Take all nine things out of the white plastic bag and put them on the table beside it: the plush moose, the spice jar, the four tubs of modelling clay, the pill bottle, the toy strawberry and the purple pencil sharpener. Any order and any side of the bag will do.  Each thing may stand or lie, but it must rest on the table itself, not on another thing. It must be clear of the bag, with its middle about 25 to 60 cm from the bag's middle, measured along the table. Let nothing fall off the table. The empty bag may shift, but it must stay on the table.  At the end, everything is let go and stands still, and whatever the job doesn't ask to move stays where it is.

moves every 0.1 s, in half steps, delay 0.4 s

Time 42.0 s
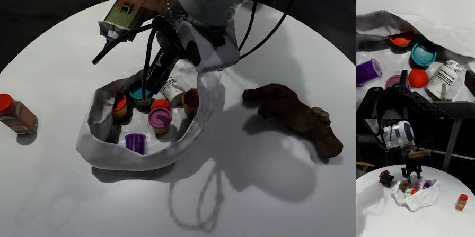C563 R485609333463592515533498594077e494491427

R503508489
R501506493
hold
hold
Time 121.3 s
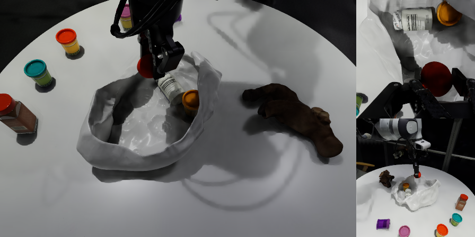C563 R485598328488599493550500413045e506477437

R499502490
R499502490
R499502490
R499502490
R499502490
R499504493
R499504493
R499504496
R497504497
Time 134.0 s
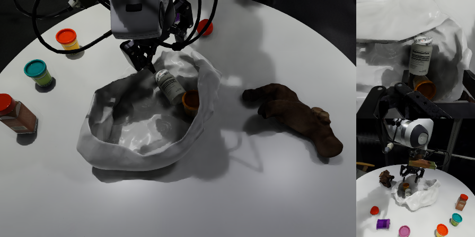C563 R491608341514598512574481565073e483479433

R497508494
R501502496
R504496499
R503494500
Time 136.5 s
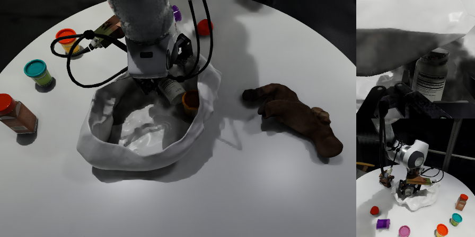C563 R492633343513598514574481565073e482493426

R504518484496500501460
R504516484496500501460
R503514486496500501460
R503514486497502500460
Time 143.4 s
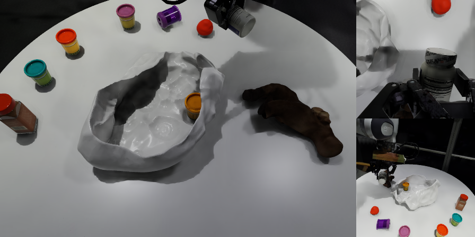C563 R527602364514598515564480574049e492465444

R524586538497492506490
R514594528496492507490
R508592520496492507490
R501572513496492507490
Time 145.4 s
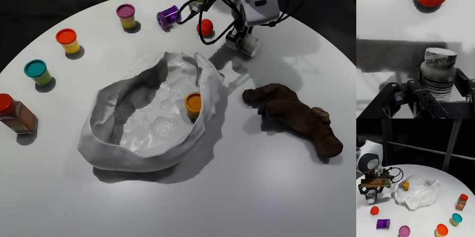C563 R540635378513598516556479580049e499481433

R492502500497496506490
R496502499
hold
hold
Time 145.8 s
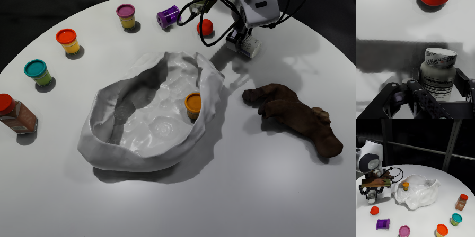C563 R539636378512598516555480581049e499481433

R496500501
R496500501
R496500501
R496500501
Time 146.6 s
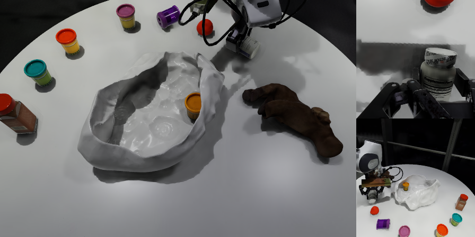C563 R539636377509598515554482582049e500481433

R499500504500500500521
R499500504500500500521
R501500504500500500515
R504498501499500499506
R506496500
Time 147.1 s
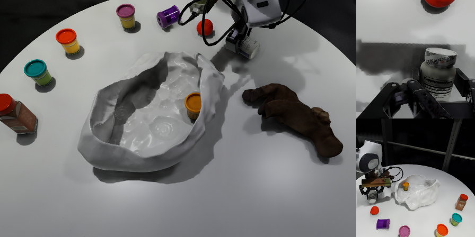C563 R539636377509598515554483582052e500481433

R506496500
R506496500
R506496500
R506496500
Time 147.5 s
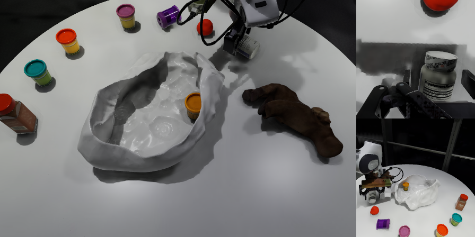C563 R538637377509599515554483582070e500481433

R504496501
R503496500
R496470501
R490444501
R484406499499498496500
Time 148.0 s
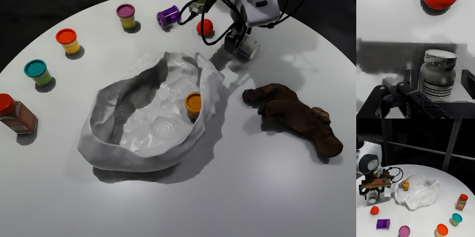C563 R538637377509599514554483582069e500481433

R480378500497494494500
R470362496496488490500
R462356490496482487500
R448370476494478486508
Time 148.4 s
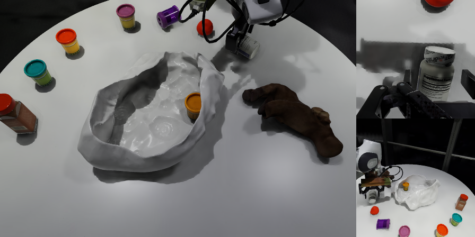C563 R539634376510599513554484583069e499479434

R436384462493478484508
R432416452493478484506
R434442448494480483500
R445464450496482484500
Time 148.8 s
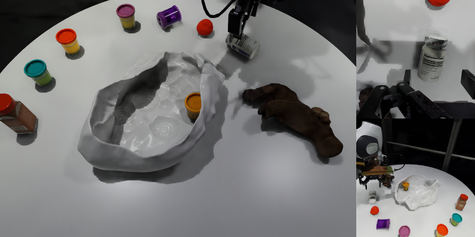C563 R536615372513599508550486586070e494468441

R451480442497482483500
R453488434497482483500
R458494429497482483500
R456502422496482482500
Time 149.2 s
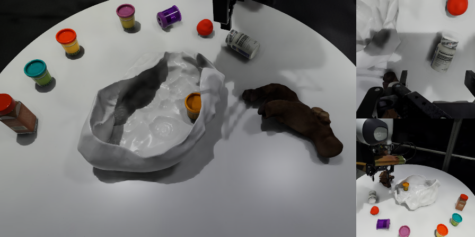C563 R525602364517598504541490591077e487462447

R455508418496482482500
R458510421496484482500
R456508417496484479500
R453508414496484479500
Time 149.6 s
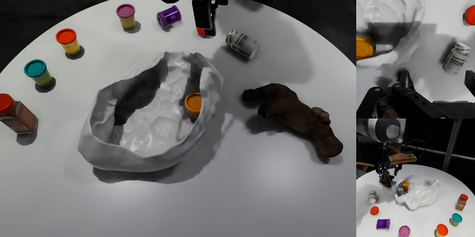C563 R516599356521598501533492594077e481463446

R456506417496484479500
R455512412494484480500
R460516412493482479500
R466518418493484479500
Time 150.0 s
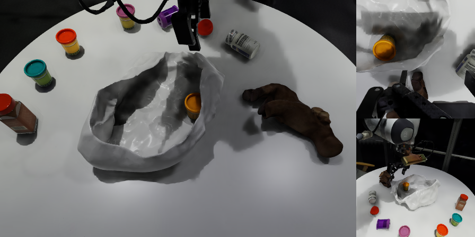C563 R507599347525597499526494596077e476468442

R477518435496488482500
R494528449497488483500
R507534462497488483500
R513538467499490484500
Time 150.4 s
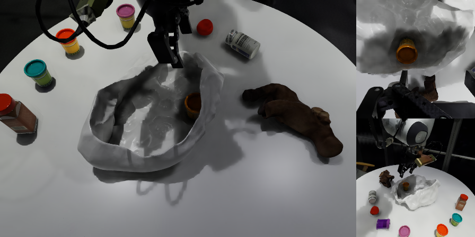C563 R499600336529596497520497598077e470474439

R513538473499490484500
R508532475497492486500
R507528476499492487500
R506524477497494489500
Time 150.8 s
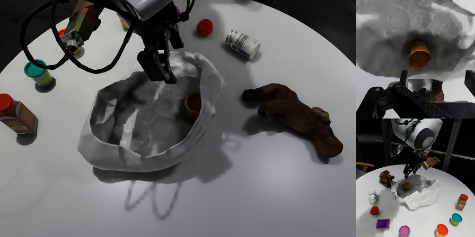C563 R497603331533594496515499599077e467480435

R506522477497494489500
R504522479497494489500
R503518480497494489500
R501514482499496490500
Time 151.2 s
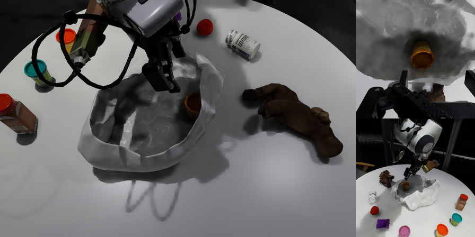C563 R498607329535593497512499599077e466485433

R500510483499498490500
R501506484499498490500
R501506487499498490500
R501506487500496492500
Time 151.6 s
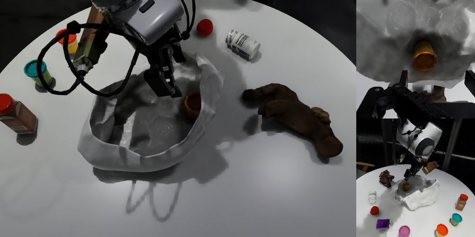C563 R498610328537593497511499599077e466487432

R501506490500498492500
R501504493
R503502497
hold
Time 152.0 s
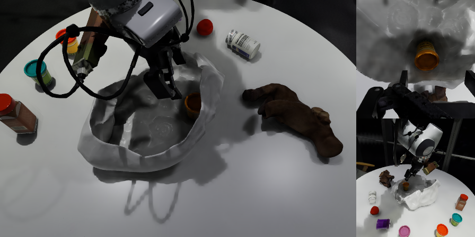C563 R498610327538593496510500599077e465488431

hold
R503496503
R500498503
R499498504
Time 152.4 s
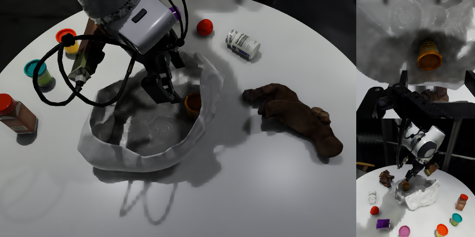C563 R498611326541591496510500600077e464491430

R497498503
R497498503
R497498503
R497498503
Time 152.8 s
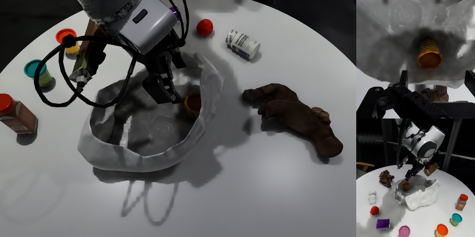C563 R499611326541591496510500600077e464491430

R506518503
R514536500
R524560499
R531580494
R534588489
R530592482496502504500
R524580479494502506500
R517568477494502506500
R511552477494500506500
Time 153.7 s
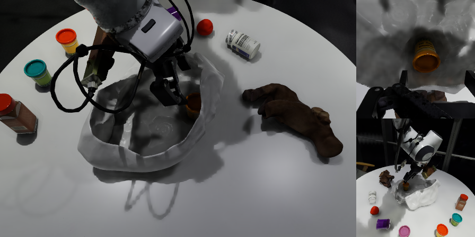C563 R502617328542591499509497600077e465494429

R506542477494500506500
R501532479496500507500
R499528482494500508500
R497526483494500508500
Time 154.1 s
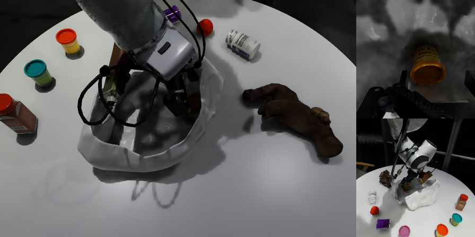C563 R507626328543590499509497600077e467501426

R497524483494500508500
R496522484496500507460
R494520486496500507460
R494518486496500507460
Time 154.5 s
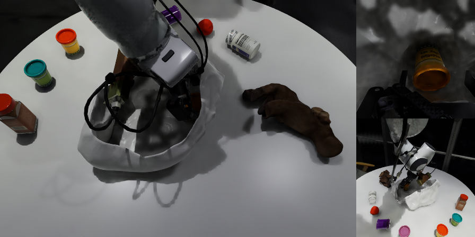C563 R508629327543590499509497600077e468504425

R494518486496500507460
R496516487496500507460
R496518490496500507460
R496518493497502506460
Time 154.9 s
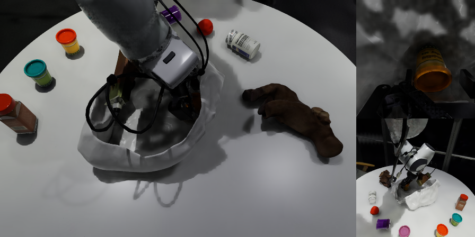C563 R508630327543590498509497600061e468504425

R496516496499502504460
R496516499
R494516500
R494514500
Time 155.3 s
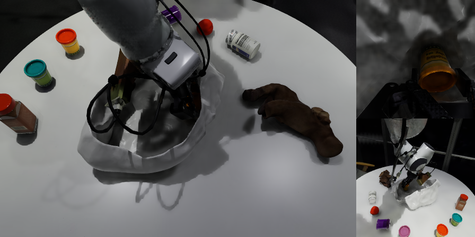C563 R508630326542591497508499600051e469505425

R494512500
R483504503
R470496504
R449482508
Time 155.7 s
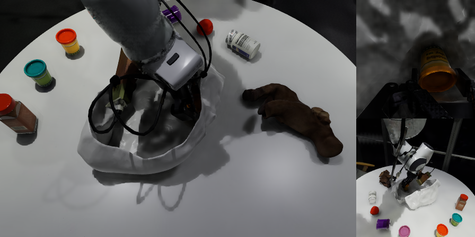C563 R508630325541591497509500600051e469505425

R428468513
R418456520
R418444525
R443424528
R467406533503494497490
R489388534504494496490
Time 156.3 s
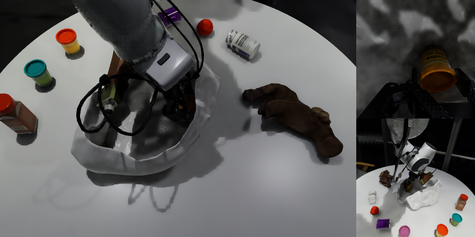C563 R503630324540592495511501599051e467504425

R501376535504492496490
R504372538506494494490
R504372541506496494490
R510374544507496493490
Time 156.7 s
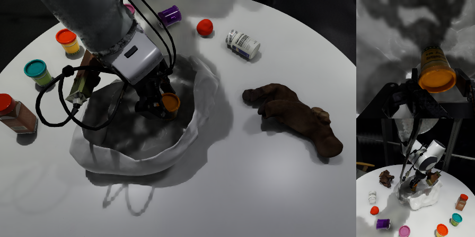C563 R492625323538592493512502599051e463501427

R516378547508498494490
R540390554507498493490
R559402559507500493490
R555428558507500493490
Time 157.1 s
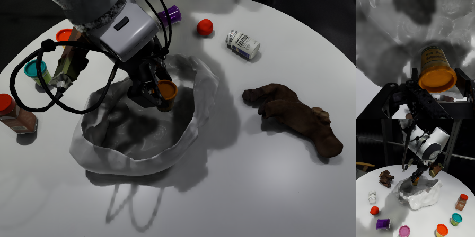C563 R491611322538592493510504599051e463493430

R538448555508500494490
R520464548508500494490
R511470540507500493490
R510472535506500494490
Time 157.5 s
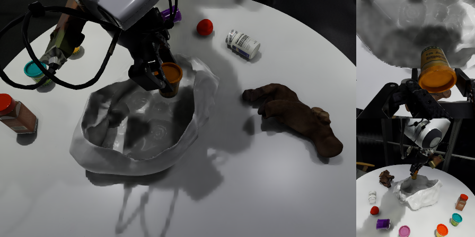C563 R495599323538592493510503599051e464485433

R510470535506500494490
R507472533506498494490
R507478527
R504486518
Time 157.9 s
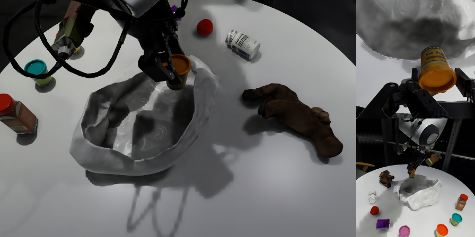C563 R497597325538592494510502600051e465482435

R503498508
R501504501
R501506496
R501504493
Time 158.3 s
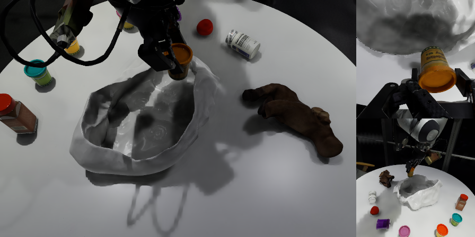C563 R498593329540592496510499599051e465479437

R500504492
R500504492
R500504492
R500504492
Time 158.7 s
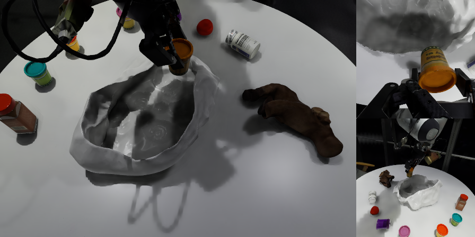C563 R498593330540591497509499600051e464478438

R500504492
R500504492
R500502492
R500500492
R501500493
R501500496
hold
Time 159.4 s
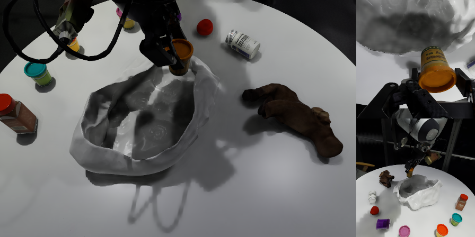C563 R498593330540591497509499600051e464478437

hold
hold
hold
hold
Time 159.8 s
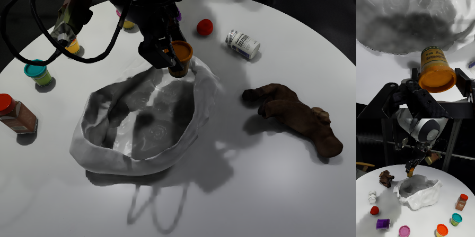C563 R498593329541591497509499600051e464479437

hold
R524500510499492501490
R548500520499482501490
R572500533499474501490
R583504544500468503490
R585504551501464504490
R581506555503462506490
R576504557503462506490
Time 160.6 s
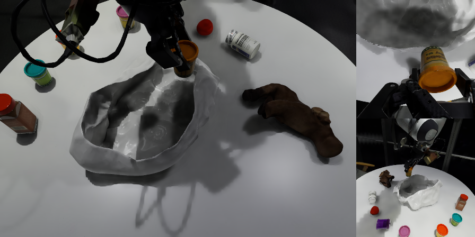C563 R502593330542591497505501600051e465479437

R574504557503462506490
R572506555501462507490
R572506555501462507490
R572512555501462507490
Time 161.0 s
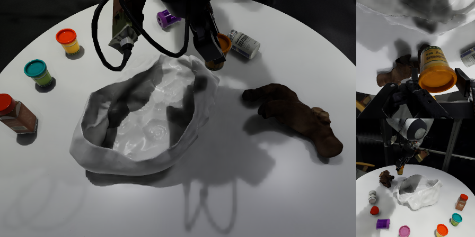C563 R517593334543590504488502599051e469479436

R571516554501462507490
R569526552501462507490
R566532550501462507490
R564544544503462506490
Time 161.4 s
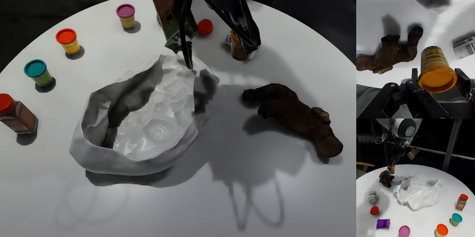C563 R530593340542590511471502596051e473479435

R559554540503462506490
R552566530501462504490
R545576523501462504490
R534586517500462506490
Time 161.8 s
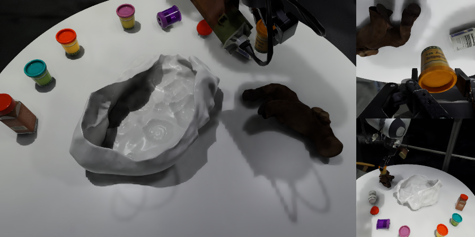C563 R543596347538591518454502589051e477480433

R524592513500462506490
R511596506500464506490
R503592500500466506490
R496572496500472506490
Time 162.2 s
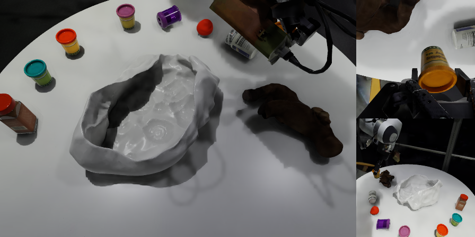C563 R552604353534591525439502579051e482486429

R492562494500478506490
R490552493500480508490
R487546493500482508490
R489540494500484508490
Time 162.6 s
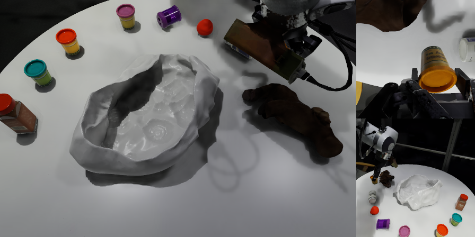C563 R556617355530591530427502568051e485496425

R489532494500488508490
R487528496500490508490
R487524496500492508490
R486524497500494508490
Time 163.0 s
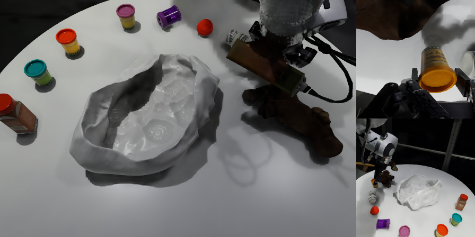C563 R557625355528590532421502562051e487503423

R487524499500494508490
R486524500500494508490
R487518499500494508490
R487514499499496507490
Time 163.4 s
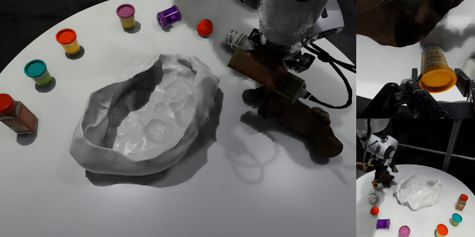C563 R557628354527590533420502560051e489507422

R487512499499496507490
R486512500499496507490
R486512500499496507490
R486512500499496507490
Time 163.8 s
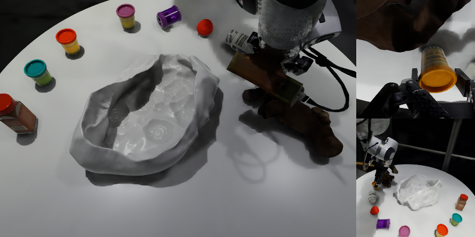C563 R557630354527590533420502560051e489508422

R486512500499496507490
R487512501499496507490
R487512501500498506490
R487512501
R487510501
R487510501
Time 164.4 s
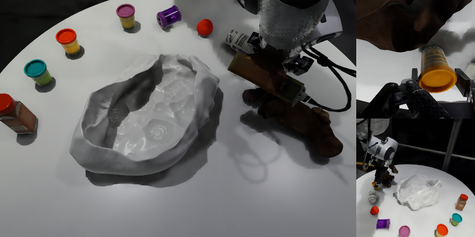C563 R557630354526591533419502559051e489509422

R487510501
R487510501500500503521
R489510503500500503521
R489510503500500503521
R497506503501500501515
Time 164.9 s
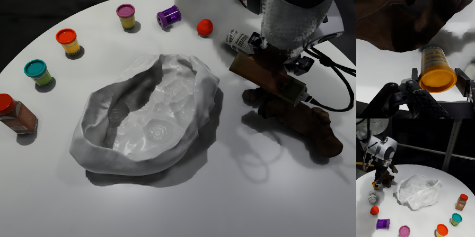C563 R557630354525591533419501558051e490509422

R508494500500502500506
R514488497
R513486496
R510488499
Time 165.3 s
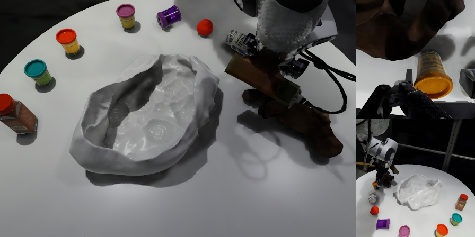C563 R554633354523591534418499558069e490509422

R506490500
R503492503
R500494503
R500494503
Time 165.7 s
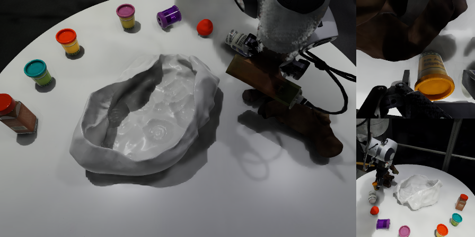C563 R555633354522592533418499557071e491510422

R492478500
R486460497
R480438494
R477422497
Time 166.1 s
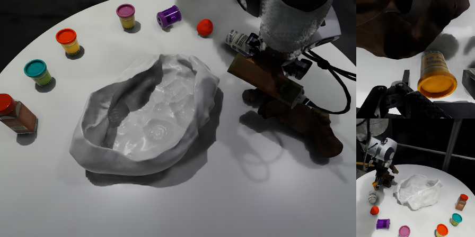C563 R555632354523592533419499558071e491509422

R480412503
R484408507
R490408513
R496410516
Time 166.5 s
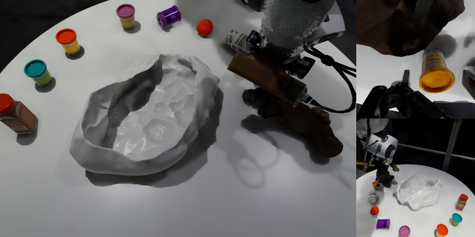C563 R554627351523592531419500558071e490507422

R497412517
R497412517
R496438518
R494464517
